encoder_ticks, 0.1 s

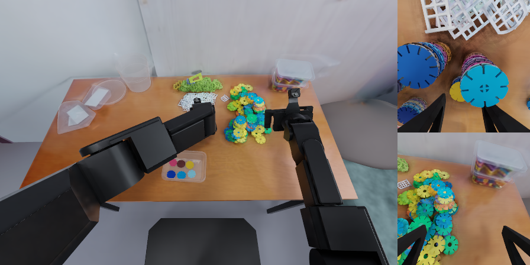R joints -5 9 0 -87 1 0 34, 605 -277 130, 85 -10 -52, -2 -99 17, 99. L joints 39 0 -67 57 59 58 -58, 566 15 30, 11 1 -99, 16 -99 0, 46. Torso joints 16. Base. Camera 219 25 641, 50 0 -87, 0 -100 0
1990,2152,2049,1063,2056,2047,2432,99,2490,2043,1287,2693,2720,2711,1389,46,16,0,0,2048

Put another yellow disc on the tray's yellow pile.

1990,2152,2049,1063,2056,2047,2432,99,2490,2043,1287,2690,2720,2706,1395,47,16,0,0,2048
